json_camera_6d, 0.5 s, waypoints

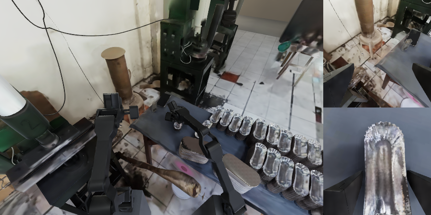R 129 93 1044, 16 19 97, 96 18 -19, 62. L -209 18 728, -10 -16 98, 99 -9 8, 86. Camera 871, -1 -69 -72
{"right": {"position": [0.129, 0.093, 1.044], "rotation": [0.215, -0.964, 0.157, 0.964, 0.184, -0.194], "gripper": 0.062}, "left": {"position": [-0.209, 0.018, 0.728], "rotation": [-0.071, -0.983, -0.168, 0.993, -0.086, 0.084], "gripper": 0.086}}

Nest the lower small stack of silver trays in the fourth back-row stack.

{"right": {"position": [0.129, 0.080, 1.031], "rotation": [0.218, -0.966, 0.136, 0.964, 0.192, -0.185], "gripper": 0.055}, "left": {"position": [-0.209, 0.018, 0.728], "rotation": [-0.070, -0.983, -0.169, 0.993, -0.085, 0.083], "gripper": 0.086}}
